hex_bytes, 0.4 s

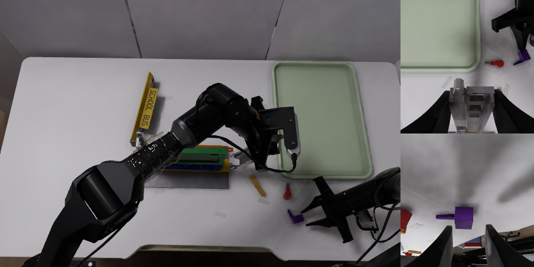R 290 896 126, -61 77 -20, 34 3 -94, 27. L 170 722 266, 55 84 -2, -1 -1 -100, 36. Camera 929, 1 93 37, 100 -1 0

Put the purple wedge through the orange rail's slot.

8077EC8857F37E9823B78800800800800800800FFF
